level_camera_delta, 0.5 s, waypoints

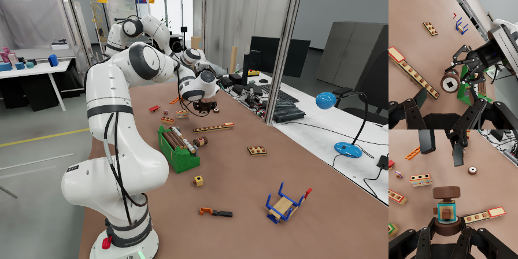R 61 552 1095, 0 81 59, 100 -2 2, 52. L 60 482 1195, 9 57 -82, -51 -68 -53, 84. Camera 716, 0 53 85, 100 0 0

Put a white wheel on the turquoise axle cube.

R500500500500500500460 L495495502501501502499
